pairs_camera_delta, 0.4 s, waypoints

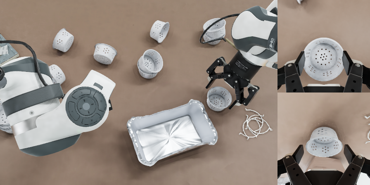R 238 16 961, -37 68 63, 67 67 -32, 88. L -152 56 880, -18 10 98, 95 -23 20, 68. Camera 867, 7 -48 -88

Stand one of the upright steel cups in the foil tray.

R: rotation rx=+0.1 ry=+0.1 rz=+0.1 | L: position x=+100 y=+0 z=-64 rotation rx=+0.8 ry=-11.7 rz=-21.2 grip=-41
